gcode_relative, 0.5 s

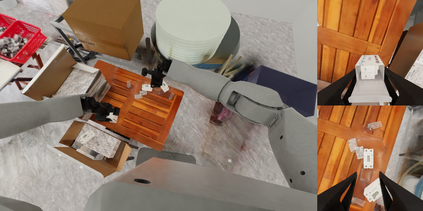R 587 182 124, -2 43 -90, 100 6 1, 55. L 325 402 103, 2 -21 -98, -100 -8 0, 58. Base. Head 9 69. Camera 150 70 873, 35 6 -93, 16 -99 0

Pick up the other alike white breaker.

T1 G91 G1 X2.5 Y10.2 Z-22.7 A-1.4 B-0.6 C0.4 S55.0
T2 G91 G1 X-2.1 Y-0.4 Z-2.2 A-0.1 B0.3 C0.0 S49.6
